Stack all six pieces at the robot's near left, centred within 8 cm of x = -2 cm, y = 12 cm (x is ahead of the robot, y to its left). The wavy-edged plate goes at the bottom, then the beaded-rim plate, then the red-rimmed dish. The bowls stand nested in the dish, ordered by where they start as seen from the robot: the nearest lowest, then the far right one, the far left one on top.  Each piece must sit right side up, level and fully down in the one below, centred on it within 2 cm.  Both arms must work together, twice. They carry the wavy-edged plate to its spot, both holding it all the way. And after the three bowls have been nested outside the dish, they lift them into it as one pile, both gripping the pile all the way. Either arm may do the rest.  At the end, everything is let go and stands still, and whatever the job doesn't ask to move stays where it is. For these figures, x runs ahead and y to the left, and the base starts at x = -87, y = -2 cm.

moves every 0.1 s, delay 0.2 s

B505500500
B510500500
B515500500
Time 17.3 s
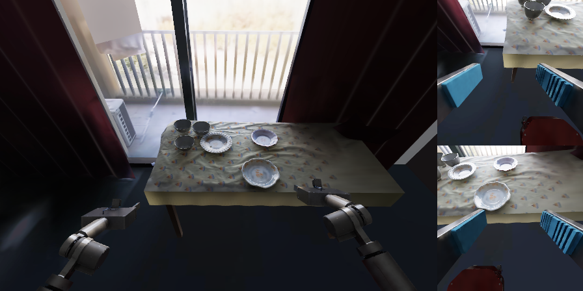C543 R592669364499568573600504497074e598627245 L407681351501567574600498501075e401630230 E500543

B517500500
B518500500
B518500500
B518500499
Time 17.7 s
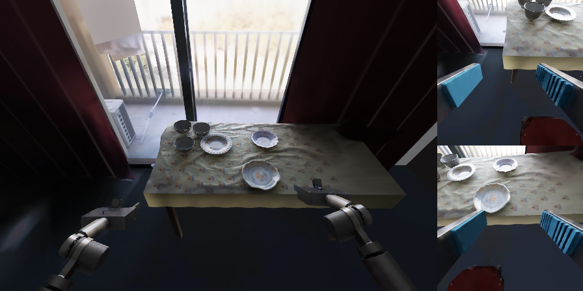C543 R593670366500568573600504497074e599628247 L408682353501567574600498500075e402631232 E500543

B518499499
B518499500
B518499500
B518499500
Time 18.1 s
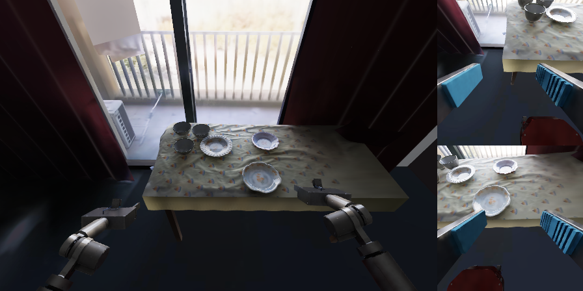C543 R595669365500568573600504497074e602627245 L410681352501567574600498500075e404630231 E500543

B518499500
B517499499
B517499499
B517499500
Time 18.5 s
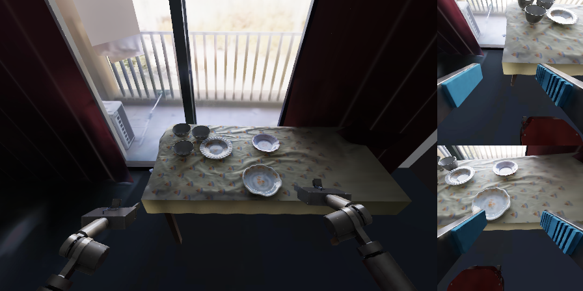C543 R592670368498568573600504498074e600629249 L407683352500567574600498502075e404631231 E500543

B518499500
B518499499
B518499499
B518499500
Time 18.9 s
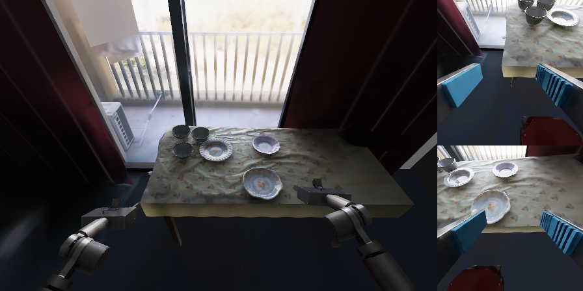C543 R591671366500568573600504497074e597629247 L406683353501567574600498500075e400632232 E500543

B518499500
B518499499
B518499499
B518499500
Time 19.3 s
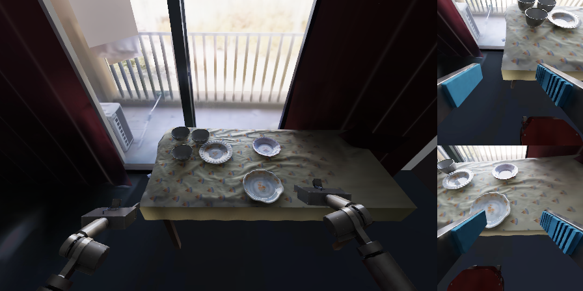C543 R592669365499568573600504498074e599627246 L407681351500567574600498501075e402630230 E500543

B518499500
B518499500
B518499500
B517499499
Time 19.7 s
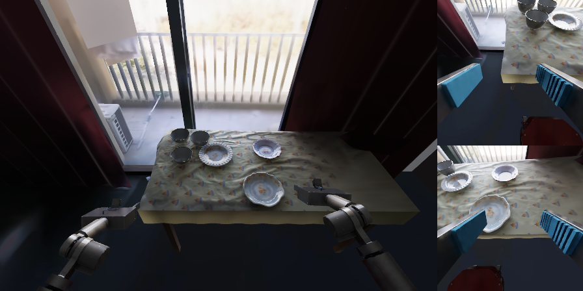C544 R594675364499568573600504498074e602633245 L409687349500567574600498501075e405636228 E500543

B517499499
B517499499
B518499500
B518499500
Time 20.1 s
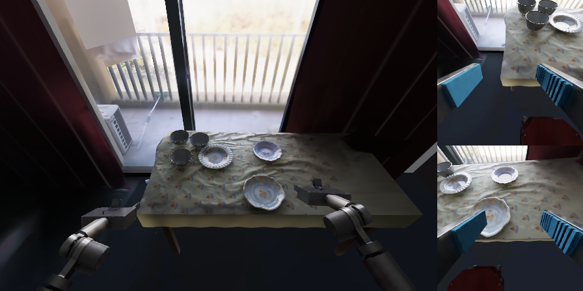C543 R593671368500568573600504496074e598630248 L408683355501567574600498500075e401632234 E500543

B518499500
B518499499
B518499499
B518499500
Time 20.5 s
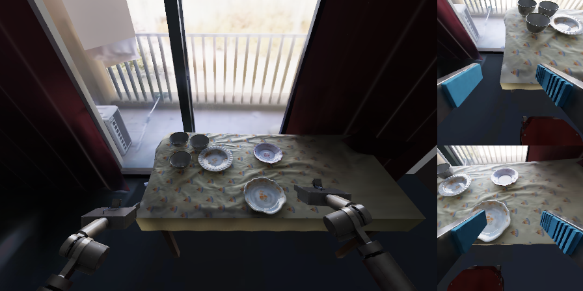C543 R590670367499568573600504497074e597629248 L405682353501567574600498501075e400631233 E500543

B518499500
B518499499
B518499499
B517499500
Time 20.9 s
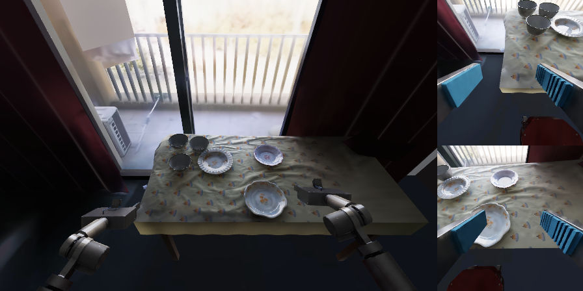C543 R593668365499568573600504497074e600626246 L408680352501567574600498501075e403629231 E500543

B517499500
B517499499
B518499500
B518499500
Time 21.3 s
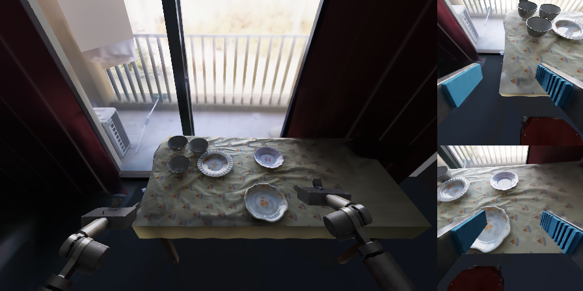C543 R593670366499568573600504497074e599629247 L408682353501567574600498501075e402631232 E500543

B518498499
B518498499
B518499500
B518499500
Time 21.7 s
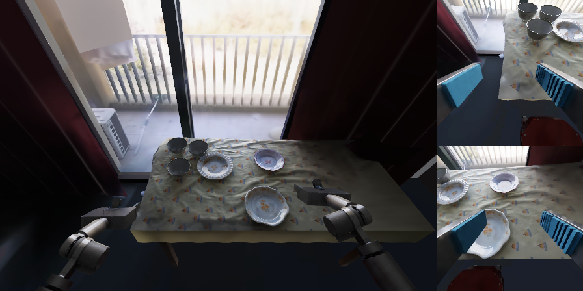C543 R593668362501568573600504495074e597627243 L408680352502567574600498499075e400629231 E500543

B518499499
B518499499
B518499500
B518499500
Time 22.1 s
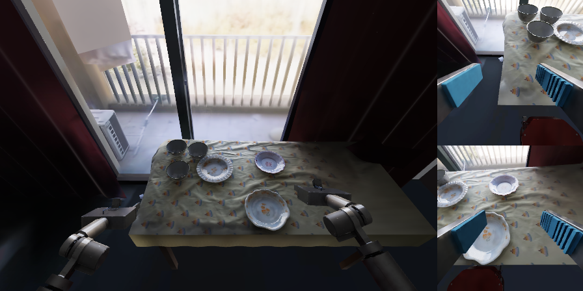C543 R592668367499568573600504497074e598626248 L407680354501567574600498500075e401629233 E500543

B518499500
B517499500
B517499499
B517499499
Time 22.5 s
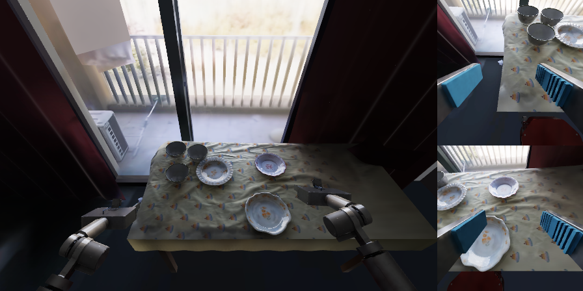C543 R596672365499568573600504497074e603631246 L411684351501567574600498501075e406633230 E500543

B518499499
B518499500
B518499500
B518499499
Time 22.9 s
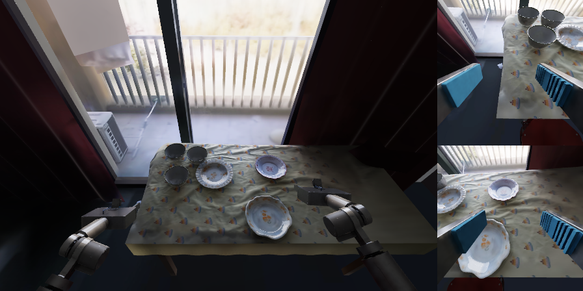C543 R595669365499568573600504497074e602627246 L410681351501567574600498501075e405630230 E500543

B518499500
B518499500
B518499499
B518499499
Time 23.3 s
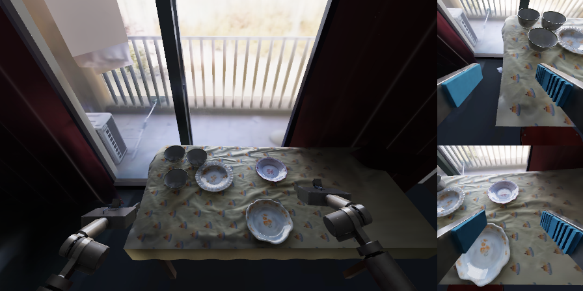C542 R593669367500568573600504496074e599628248 L408682355501567574600498500075e401630234 E500543

B518499500
B517499500
B517499500
B517499499
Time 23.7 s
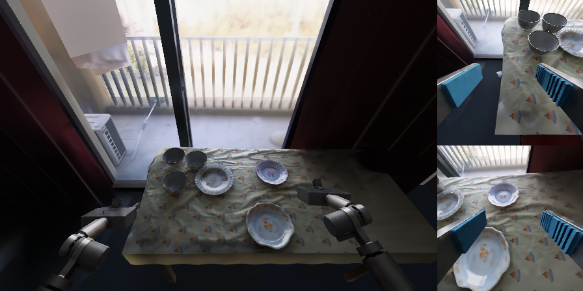C543 R588668366499568573600504497074e595627247 L403680352500567574600498501075e398629231 E500543

B518499499
B518499499
B518499500
B518499500
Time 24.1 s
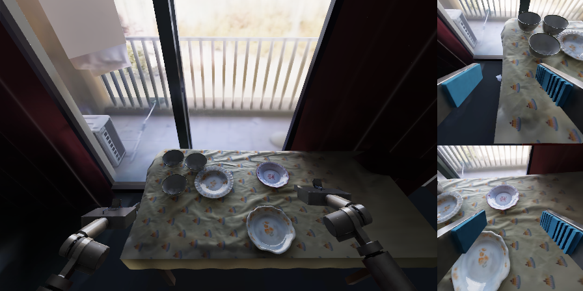C543 R593669367499568573600504497074e600628247 L408681352500567574600498501075e403630231 E500543

B518498499
B518498499
B518499500
B518499500
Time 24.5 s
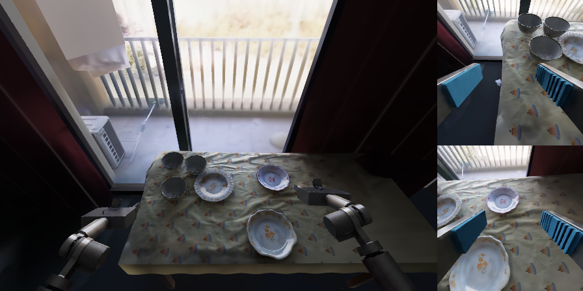C543 R592669367499568573600504497074e598627248 L407681354501567574600498501075e401630233 E500543

B518499499
B518499500
B518499500
B517499499
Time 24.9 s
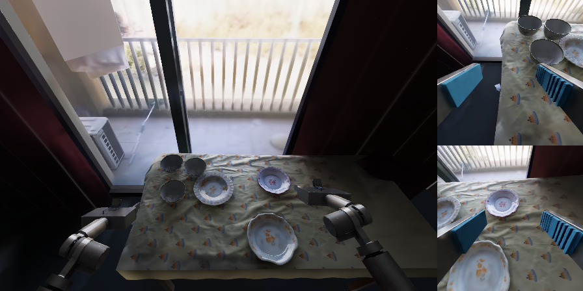C543 R591670367499568573600504497074e597628248 L406682354501567574600498501075e400631233 E500543

B517499499
B517499500
B518499500
B518499500
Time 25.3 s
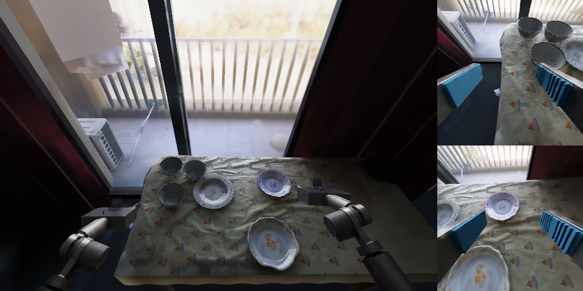C543 R593670365500568573600504497074e600628245 L408682352501567574600498500075e402631231 E500543

B518499500
B518499499
B518499499
B518499499
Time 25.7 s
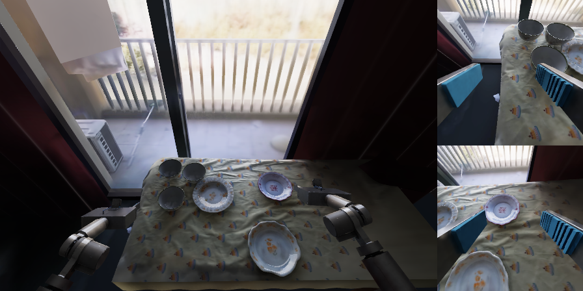C543 R595668368499568573600504497074e601627249 L410681355501567574600498501075e404629234 E500543

B518499500
B518499500
B518499500
B518499499
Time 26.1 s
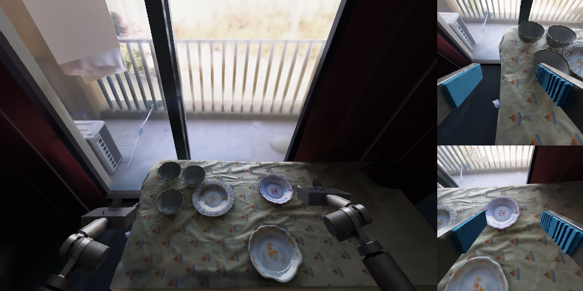C543 R590667363499568573600504497074e596626244 L405679349501567574600498501075e399628228 E500543

B517499499
B517499500
B517499500
B518499499
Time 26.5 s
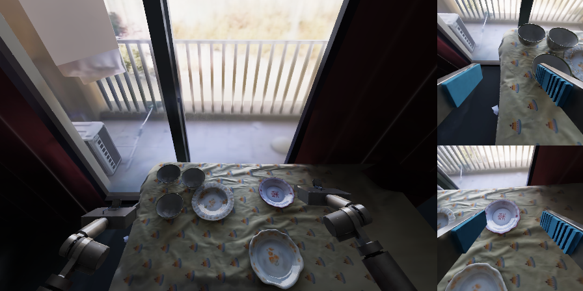C543 R593671365499568573600504497074e599629246 L408683351501567574600498501075e402632230 E500543

B518499500
B518499500
B518499499
B518499499
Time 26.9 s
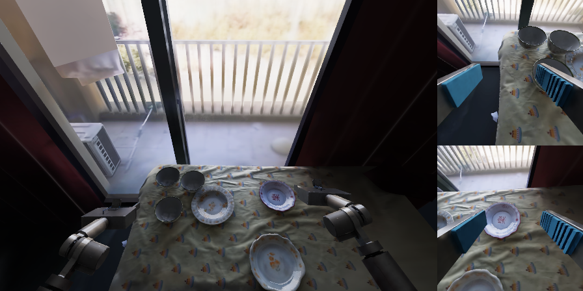C544 R595672360500568573600504497074e601630241 L410684347501567574600498500075e404633226 E500543

B518498500
B518498500
B518499499
B518499499
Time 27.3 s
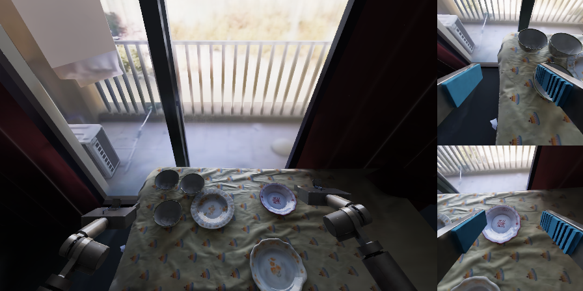C543 R592670366499568573600504498074e599628246 L407682351500567574600498501075e402631230 E500543

B513499500
B508499500
hold
hold
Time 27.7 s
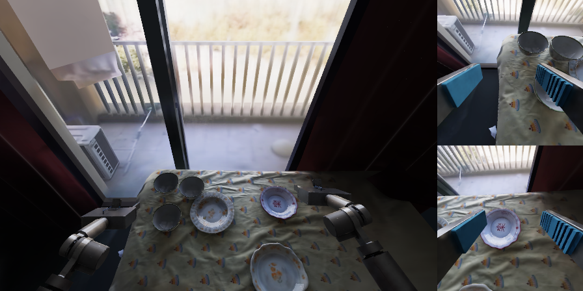C544 R593668362500568573600504497074e599626243 L408680349501567574600498500075e402629228 E500543

hold
E500595
E500595
E500549
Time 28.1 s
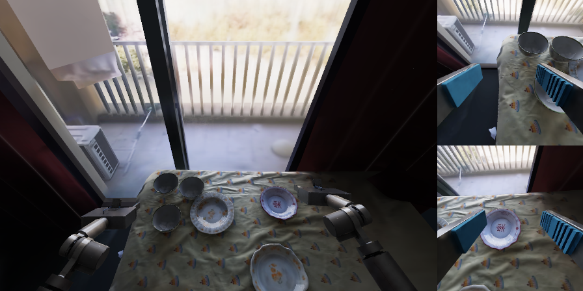C543 R593668362500568573600504497074e599626243 L408680349501567574600498500075e402629228 E500545

E500510
hold
hold
L505502500500501499500e500500501
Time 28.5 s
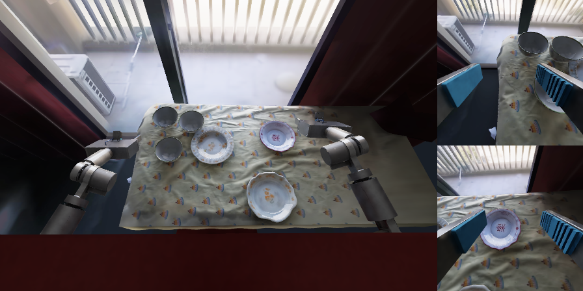C561 R591661366499568573600504497074e598619247 L406673352500567574600498501075e401622231 E500562

L519507500498502496500e501500503
L538512499497505491500e503500507
L556516497496507487500e505500509
L571518493494509485500e506500513
L583518489492510483500e507500516
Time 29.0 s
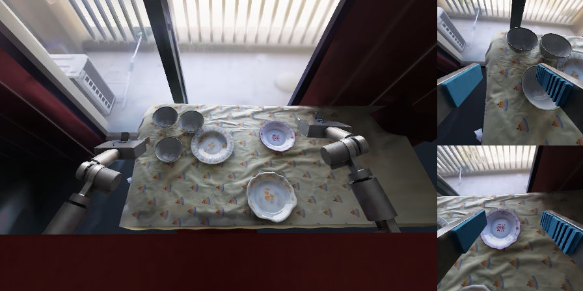C561 R591661366499568573600504497074e598619247 L418677352511569571599489496075e402622233 E500562

L591516483490511481500e508499518
L595512475489512480500e509499519
L594509468488511480500e509498519
L591506463487511481500e510497520
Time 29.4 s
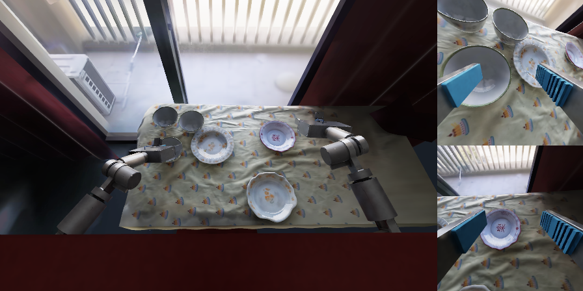C561 R591661366499568573600504497074e598619247 L455685345540571558591461484075e405622240 E500562

L584504458486510483500e511497521
L575502455485509485500e511496520
L566500454485508487500e511495520
L556500456485507489500e510494519
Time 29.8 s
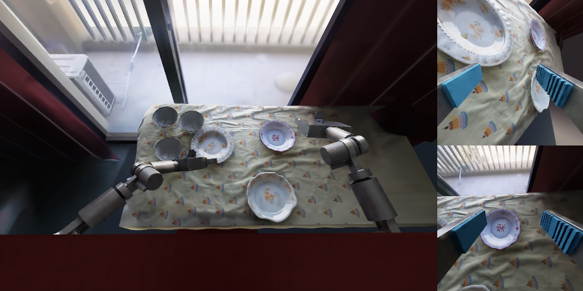C561 R591661366499568573600504498074e598619247 L494687329567565535573434482075e409620249 E500562

L545501458486506492500e510494518
L535501464487504494500e509494516
L527503469488503496500e508494514
L519503474490502497500e507495512
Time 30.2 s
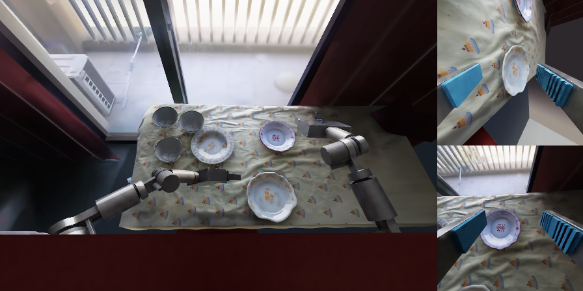C561 R591661366499568573600504498074e598619247 L517688310579559514561421492075e414618257 E500562

L514503480493501498500e505496509
L508503487495501499500e505497507
L504501493497501500500e503498504
L502500498e501499502
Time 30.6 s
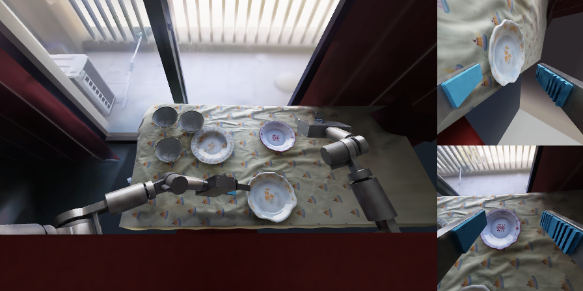C561 R591661366499568573600504498074e598619247 L525689299582557504557418501075e416616261 E500562

hold
hold
hold
hold
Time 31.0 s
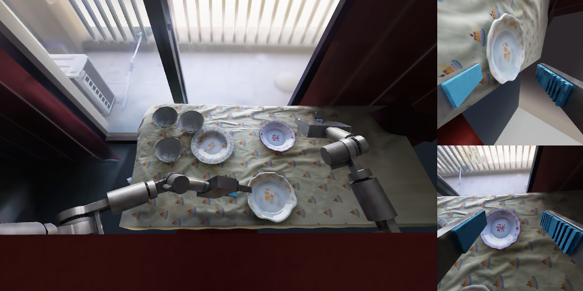C561 R591661366499568573600504498074e598619247 L525689298582557502557418502075e417616262 E500562

R500503495498499502460 L500501500500500500460
R500506489497498504460 L500501500500500500460
R500506490497498504477e523496496 L500501500500500500477
R500507490496498504489e528494498 L500501500500500500489e506503491
R501507488496498503500 L500501500e507504489
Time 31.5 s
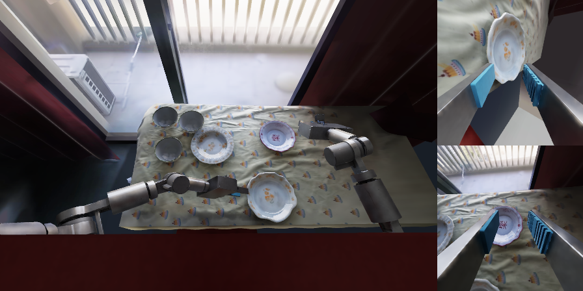C561 R590662364495570571600508499036e601619246 L525690298582557502557418502036e417616262 E500562

R500506488497498504500 L500502499
R500506490497498504500e524493497
R501506490496498504500e528490499 L500501501
R502507488496497504500 L500502500
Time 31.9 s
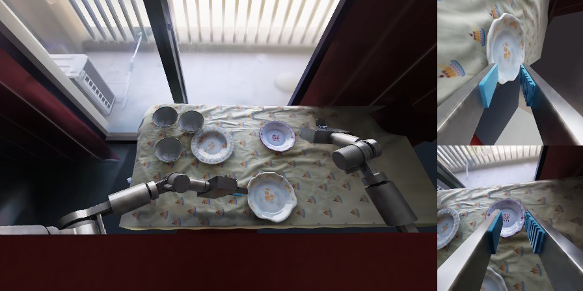C561 R590665359488573567599514502029e609617245 L526690298582557502557418502029e419616260 E500562

R501507488497498504500
R500506489497498504500
R500506490496498504500e526487500 L500502500
R501507489496498504500e530484501 L500502500
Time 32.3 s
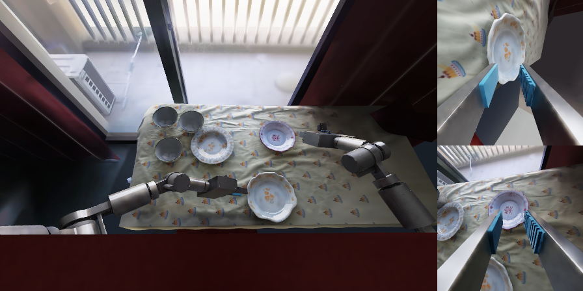C561 R590668354481576562598521504029e618614244 L526690298582557502557418502029e419616260 E500562

R502507488496497504500 L500502500
R500505490497498504500
R500505489497499504500 L500502500
R500507488496498504500e521485501 L500502500
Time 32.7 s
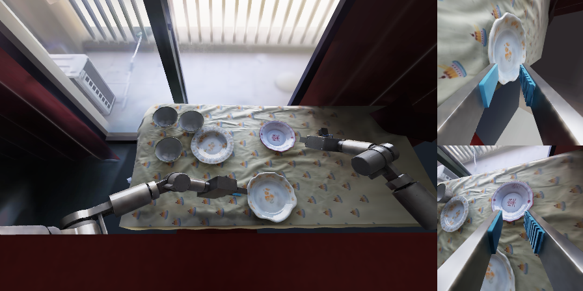C561 R590671349474578557596527506029e627610244 L525691298582557502557418502029e420616260 E500562

R500507488496497504500e525482503 L500502500
R502505490497498504500
R501505490497499504500 L500502500
R500507488496498504500 L500502500
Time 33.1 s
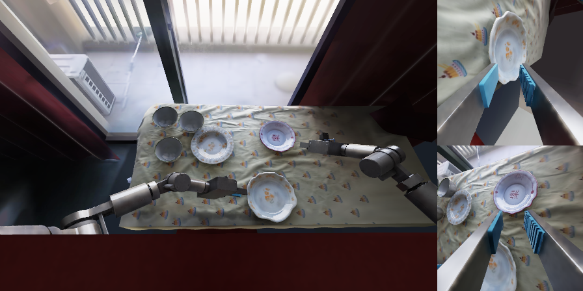C561 R590674344467579551594534508029e633605244 L525692298582557502557418502029e420616260 E500562

R500507488496498505500e517484505 L501502501
R500506490497498504500e519482506
R503506490497498503500 L500501500
R501505489496498504500 L500502500
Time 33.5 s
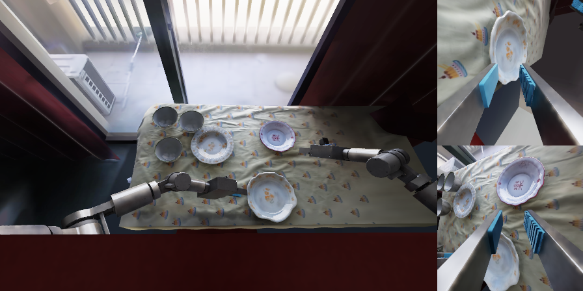C561 R590676339460579546591540509029e638601244 L526692298582557502557418502029e421616260 E500562

R500506488496498505500 L500503500
R500506490497499504500e526460524
R504506491497498504500 L500502500
R503505490496499502500 L500502500
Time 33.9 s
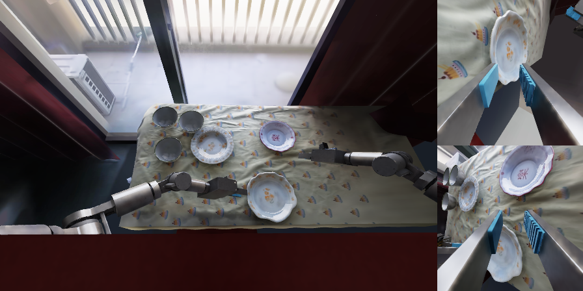C561 R588679334454579540588547510029e644593248 L526693298582557502557418502029e421616260 E500562

R502504496498498504500 L499504500
R500504493498499503500e511514496 L499503500e487536490
R502505496499497504500e509523491 L499505499e490541488
R501506494498499502500 L499502500e489540490
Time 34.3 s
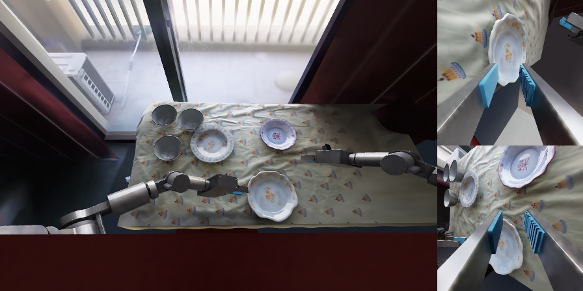C562 R591679333451579537586550508029e651586254 L528691302582557502557418502029e419620264 E500562

R501505497499498504500 L499498501e489539491
R501506494498499503500e504533487 L499499500e491539492
R501505495498497504500e503537486 L498499501e492538493
R499507492497498503500 L497499501e493538494
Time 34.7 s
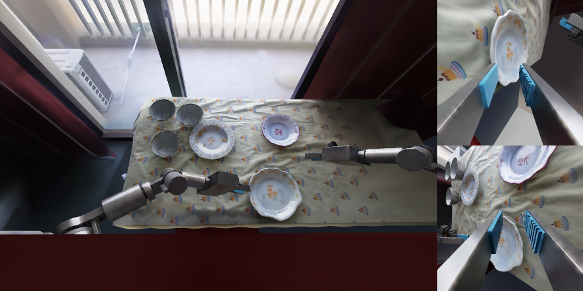C563 R593673325449579534585552508029e655587246 L530686296582557501557418502029e420625254 E500562

R501506495499497504500 L497496501e494537494
R501506493498498503500e498545487 L498495501e496537495
R501506494499497505500e495548488 L498493502e497536496
R499506495499497506500e498541494 L498491502e498536498
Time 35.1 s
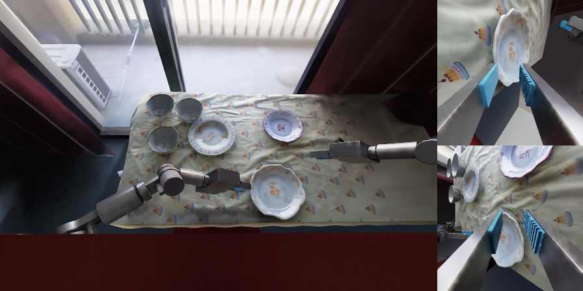C562 R593662327445578530583555508029e656587246 L530675299582557502557418502029e419623255 E500562

R500508491498496506500e496543495 L498492502e499535498
R499509488496498505500e492549496 L497493502e500535499
R500506493499496505500e493546500 L497493501e500535501
R500507493499496505500e495542502 L498492501e502534503
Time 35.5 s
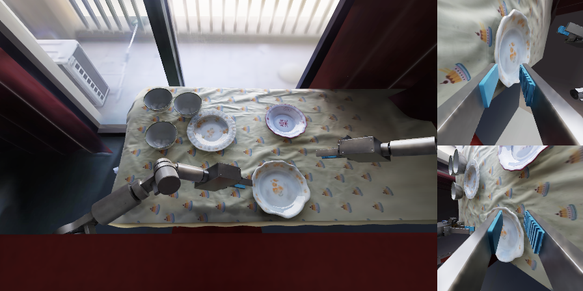C562 R595653320441577526580559506029e653593238 L531664296582557501557418502029e420622252 E500562

R500508492498497506500e495542503 L498492501e503533504
R500508490498496506500e495541504 L499492501e504533505
R500509488497496506500e496539505 L499492501e505532506
R500510488497496506500e502533504 L498492501e504532507
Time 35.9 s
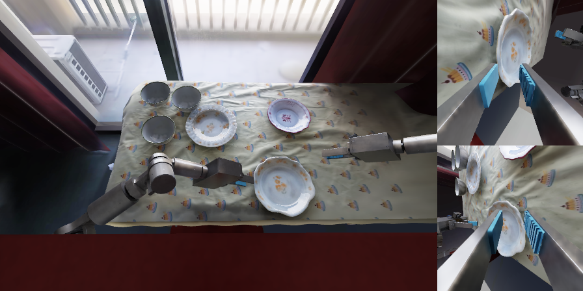C562 R592646317436574521577564506029e646600239 L528656297582557502557418502029e418623253 E500562

R500508491498497505500e495529505 L497492501e503523505
R500508490498497505500e498526504 L497492501e503522506
R499508489497497505500 L497492502
R500508490496498505500 L497493502
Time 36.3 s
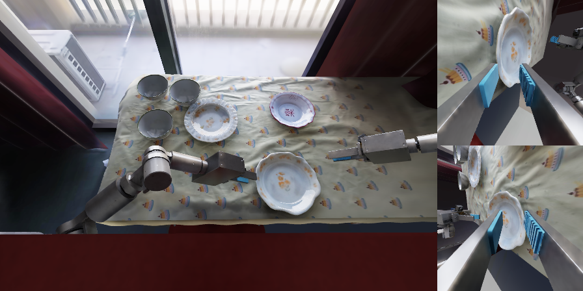C562 R587637314431570515572569506029e636602243 L523645300582557500557418501029e414620259 E500562

R500507490497498504500e477525509 L497492501e501505501
R498504494499498503500 L498490500
R499504495498499502500 L499492500
R500504493498499503500 L498491500
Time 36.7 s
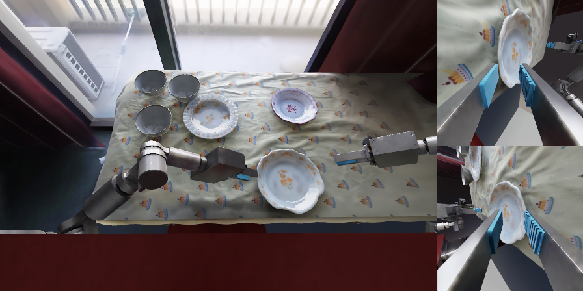C562 R591634310426566509567574505029e636606245 L526640299582557502557418502029e419619258 E500562

R500504493498499503500 L498490500
R500505494498499502500e487512507 L499495500
R499503495498499502500e488512508 L499496500
R498503496499498502500 L500497500
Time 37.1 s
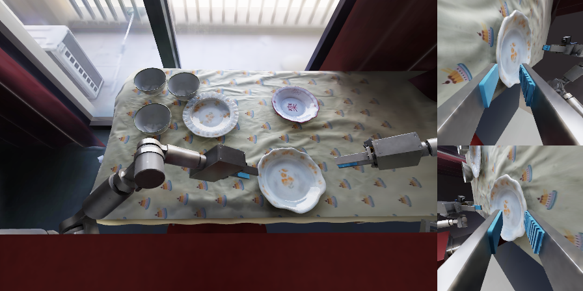C562 R590634306424564506564576504029e633608246 L526637298582557502557418502029e419620258 E500562

R500503496499498502500 L500498500
R501504496
R500502496499500502500
R500502497
